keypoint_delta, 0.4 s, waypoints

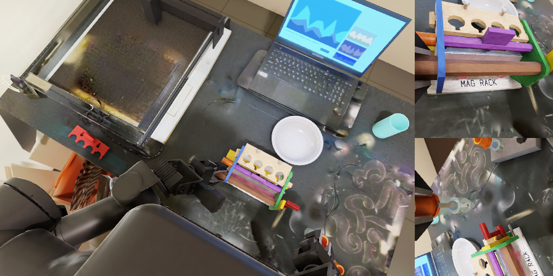R 264 638 -68, 47 78 40, -55 -9 83, 26. L 37 806 115, 63 76 16, -42 51 -75, 31. Camera 899, 0 96 28, 100 0 0

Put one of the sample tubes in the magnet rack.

R463499623459489564476497509 L500500500513484523487515477
